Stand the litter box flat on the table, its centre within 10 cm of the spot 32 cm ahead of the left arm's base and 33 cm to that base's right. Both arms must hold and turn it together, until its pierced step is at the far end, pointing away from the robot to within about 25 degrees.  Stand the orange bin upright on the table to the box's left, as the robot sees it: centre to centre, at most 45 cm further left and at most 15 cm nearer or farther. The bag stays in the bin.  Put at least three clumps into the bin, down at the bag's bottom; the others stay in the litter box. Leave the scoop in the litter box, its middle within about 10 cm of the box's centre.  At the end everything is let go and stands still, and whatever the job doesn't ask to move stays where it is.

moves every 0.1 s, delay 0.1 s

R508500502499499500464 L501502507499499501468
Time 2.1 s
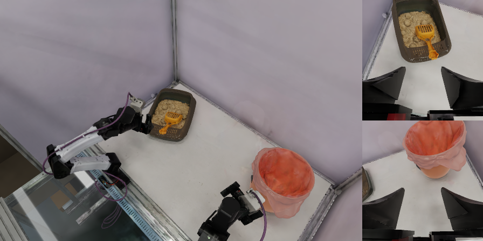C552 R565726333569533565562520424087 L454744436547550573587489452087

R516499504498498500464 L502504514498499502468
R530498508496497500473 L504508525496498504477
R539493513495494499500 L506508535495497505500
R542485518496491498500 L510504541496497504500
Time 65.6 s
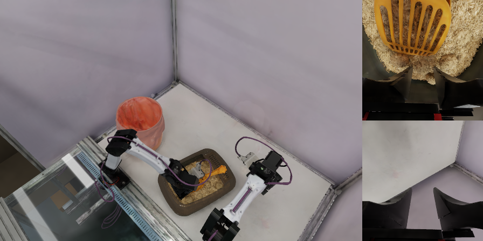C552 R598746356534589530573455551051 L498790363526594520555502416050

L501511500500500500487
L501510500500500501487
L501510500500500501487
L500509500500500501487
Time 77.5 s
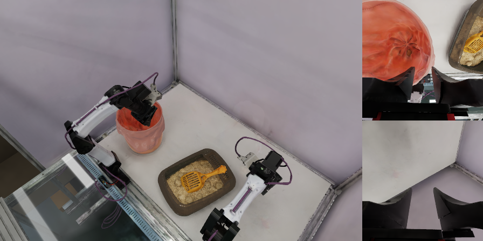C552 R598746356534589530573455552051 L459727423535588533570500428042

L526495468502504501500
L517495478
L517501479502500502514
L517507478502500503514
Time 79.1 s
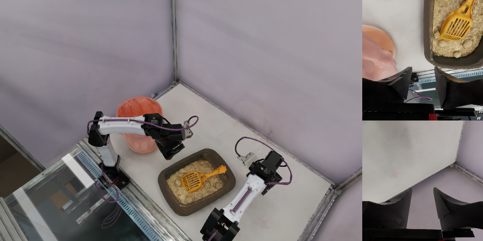C552 R598746356534589530573455552051 L484747392524594524552508415056

L520528475502502504500
L516525479502502504500
L516527480502502504500
L516528480502502503500
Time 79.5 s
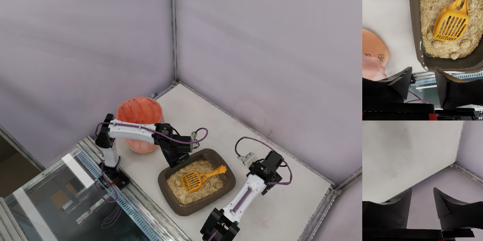C552 R598746356534589530573455552051 L489754385520595523548511413056

L518531477501502503500
L514526480501502502500
L510528486501501502500
L506526490
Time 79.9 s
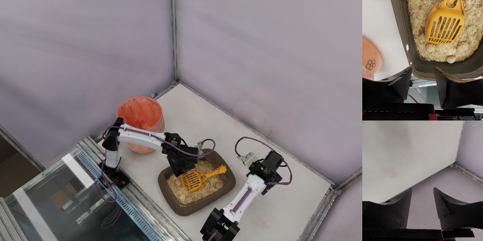C552 R598746356534589530573455552051 L493763380517596522544513411056

L503526492
L502526491
L503523492501500501500
L503518493
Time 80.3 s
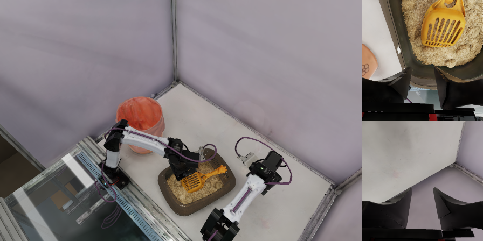C552 R598746356534589530573455552051 L495771378516596522544513411056

L502515494
L499513495
L498512495
L498512495
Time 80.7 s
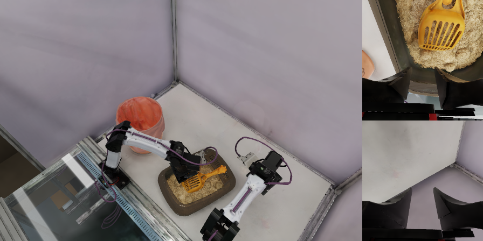C552 R598746356534589530573455552051 L496774378517596522544513411056

L498513495
L497512496
L496509496
L496506496
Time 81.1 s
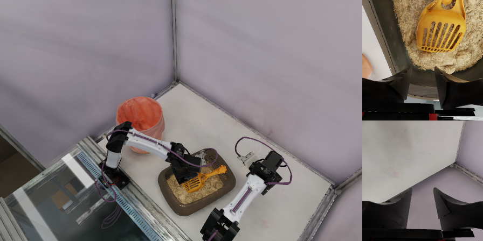C552 R598746356534589530573455552051 L496777377517596522544513411056

L496504496
L496504497
L495504497
L496503498
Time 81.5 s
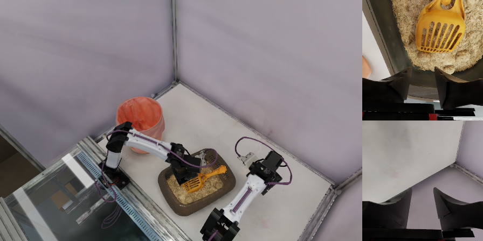C552 R598746356534589530573455552051 L496777377517596522544512411056

L497502500
L498501501
L498500503
L498500503
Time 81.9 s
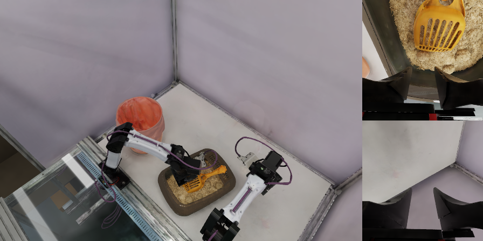C552 R598746356534589530573455552051 L496778376517596522544513411056

L498500503
L499499502
L499499502
hold
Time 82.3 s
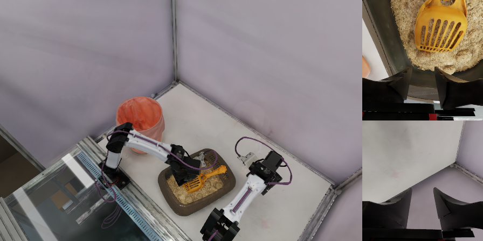C552 R598746356534589530573455552051 L496778376516596523544514411056

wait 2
L499508500
L499518500
L500532500
L504542499
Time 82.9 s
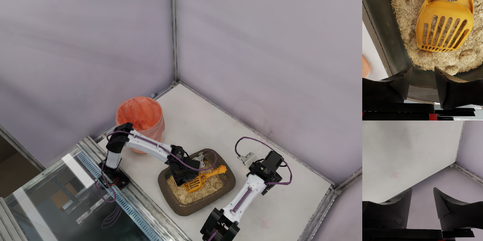C552 R598746356534589530573455552051 L494781377514596524544515411056

L509537497499501497500
L512527497499501496500
L510519498499501496500
L511510497499501495494
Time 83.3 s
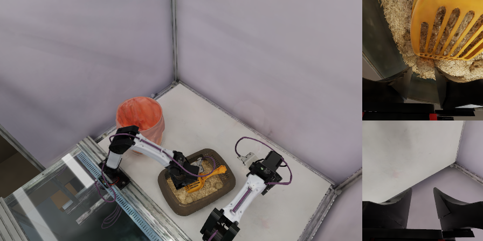C552 R598746356534589530573455552051 L492791377512596524543517411055

L510505498499501495494
L509502498499501496487
L508501498499501497487
L506501498499501497487
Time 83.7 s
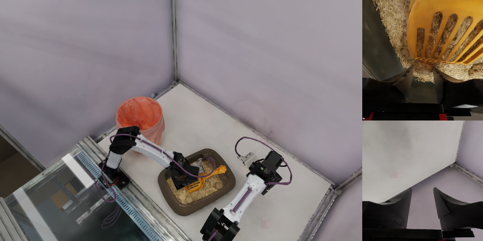C552 R598746356534589530573455552051 L494793377514596524543516411041

L506501499499501498487
L505501499499501498487
L505501499499501498487
L504501499499500498494
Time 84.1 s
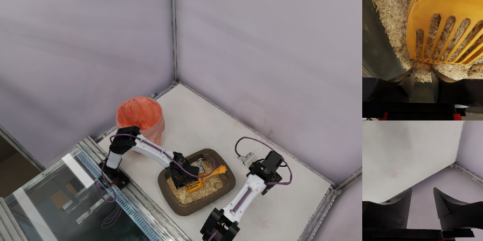C552 R598746356534589530573455552051 L494793377514596524543515411037

L504501499499500498494
L503493499499500499494
L503485498499500499504
L503467498
L503450498
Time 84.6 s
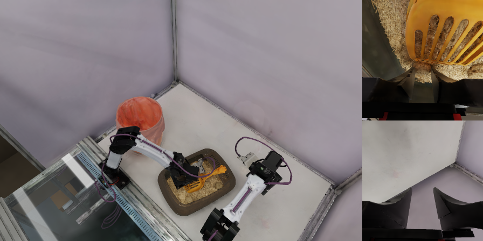C552 R598746356534589530573455552051 L494793377515596523543515411037

L502445499
L497448500
L490462501
L488472501
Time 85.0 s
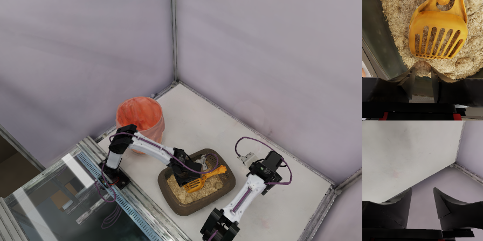C552 R598746356534589530573455552051 L498783376517596523543514411037

L490478501
L493479501
L495479500
L496479500
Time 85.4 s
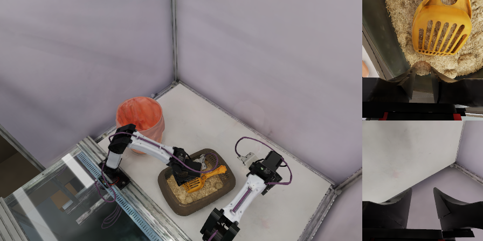C552 R598746356534589530573455552051 L496782376515596524543515411037

L497481499
L497486500
L497494499
L497501500
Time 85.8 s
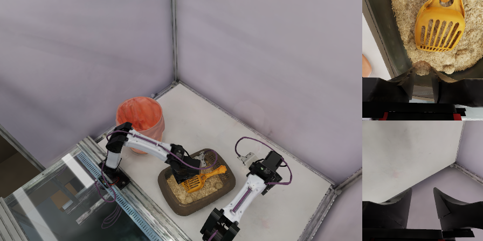C552 R598746356534589530573455552051 L496776376517596523543514411037

L498505499
L500504499
L501504499
L501504500
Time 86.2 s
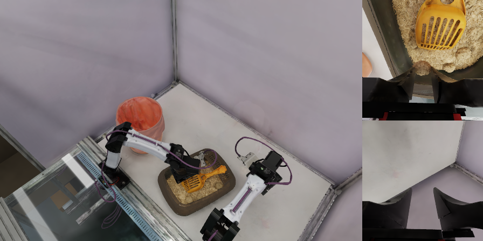C552 R598746356534589530573455552051 L495776376516596523543514411037

L501504500
L501504500
L501504500
L501504500
L501504500
L500496501
L500487502
L496466506501499498500
L492448510501498497500
L481438522502496495500
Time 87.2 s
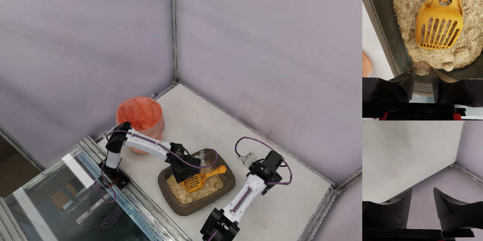C552 R598746356534589530573455552051 L496773376516596522543513411037

L471431534502494493500
L462430547503492491500
L469447539503493493500
L468452540504493493500
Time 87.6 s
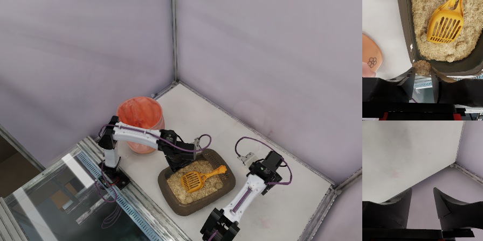C552 R598746356534589530573455552051 L489754385523595523550509414037

L467456541504493493500
L463451549504492492500
L459442554504491489500
L457438553504492488500
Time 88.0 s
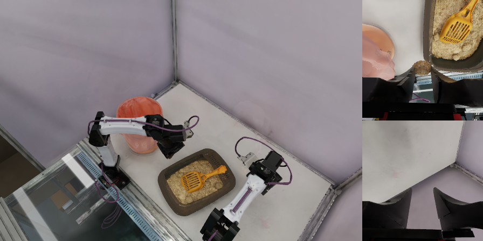C552 R598746356534589530573455552051 L482744395526593526557507418037

L460449545504494490500
L462462538503495494500
L465474532501496497500
L465484531500495498500
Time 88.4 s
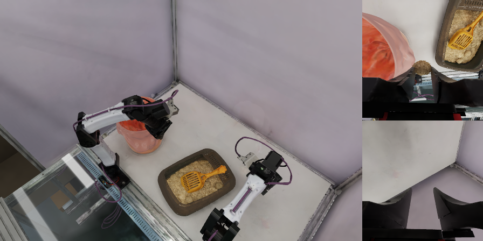C552 R598746356534589530573455552051 L472729410534588532565502424037

L464489532500494498500
L462492531501493498500
L471495520501496498500
L472503519500496500500
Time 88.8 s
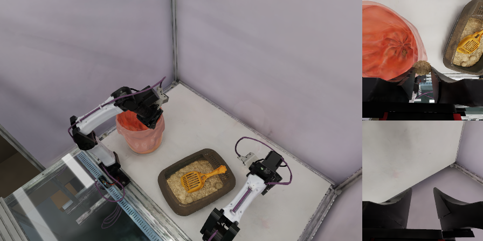C552 R598746356534589530573455552051 L462725421533587536573501431037

L472510520499496501500
L467513528499493501500
L470520528499494500500
L476525525500496499500
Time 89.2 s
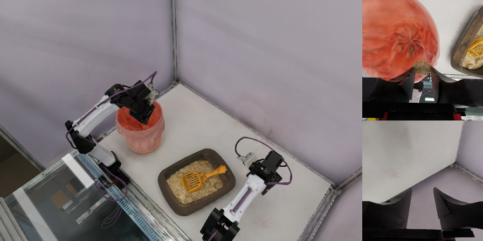C552 R598746356534589530573455552051 L451729430525589537580503440037

L483530522501498498500
L489534520501499497500
L493536520501500496500
L495538519501500496500
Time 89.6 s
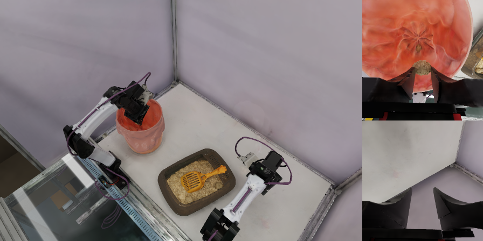C552 R598746356534589530573455552051 L443740434521591535583502444037

L500526516503500496500
L505528513503501495500
L508530511502501494500
L506540509500500494500
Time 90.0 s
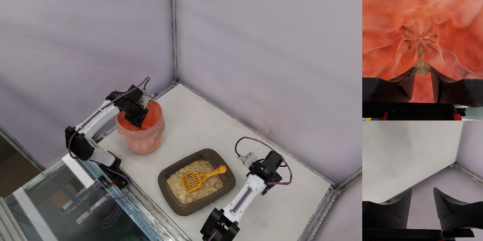C552 R598746356534589530573455552051 L442750437520592533583502444037

L505531508500500495500
L509531508501500494500
L512532508502501493500
L512541506500500493500
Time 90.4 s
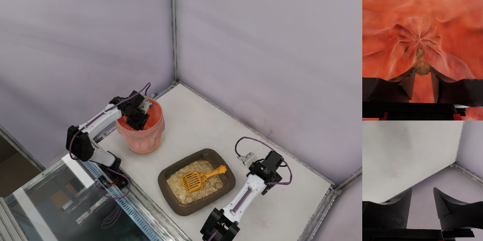C552 R598746356534589530573455552051 L443762437522593529583498444037

L510533504500500494500
L511529506501500493500
L512526508502499493500
L511528506501499493500
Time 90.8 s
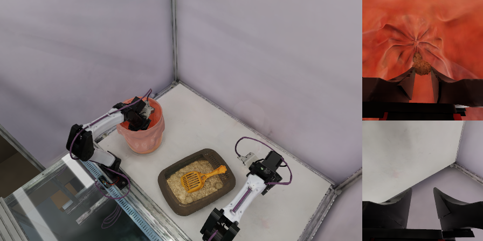C552 R598746356534589530573455552051 L444772437524593527582495443037

L509526505500499494500
L509521505501499494500
L508517506501498494500
L507514505501498495500
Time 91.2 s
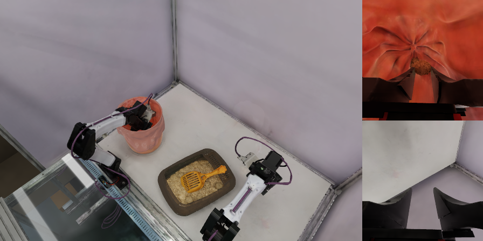C552 R598746356534589530573455552051 L445780437526593526582493443037

L506513504501498495500
L506512503500498496500
L505512501500498496500
L505512501500498496500
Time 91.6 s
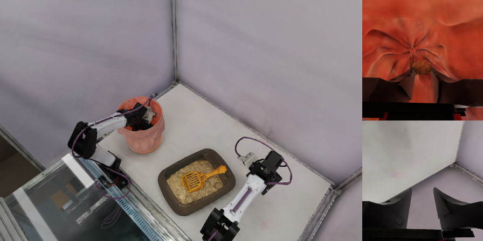C552 R598746356534589530573455552051 L446782437527592527582492443037

L504511500500498496500
L504508500500498496514
L504505501500498497514
L503503501500498497512
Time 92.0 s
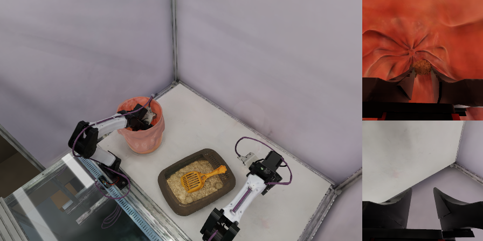C552 R598746356534589530573455552051 L446784438528592527582492443049

L503504500499498497500
L502503500499499497500
L502503499
L500503499
